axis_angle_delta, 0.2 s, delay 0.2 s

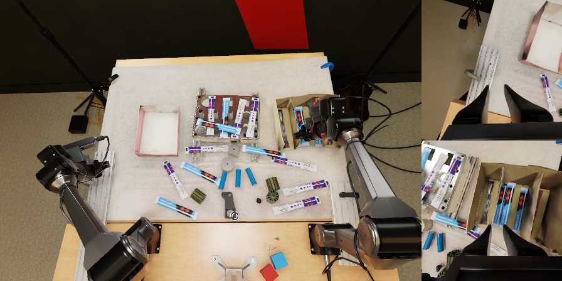R 330 -256 115, 36 15 -92, 27 -96 -5, 22. L 196 445 151, 30 9 -95, 31 -95 1, 28. Camera -38 -1 955, 38 8 -92, 0 -100 -8

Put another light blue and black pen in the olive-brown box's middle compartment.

right position: -1.1 4.7 1.5; rotation: -0.02 -0.05 1.00 22.5; gripper: 2.9
left position: 0.0 0.0 0.0; gripper: 2.9
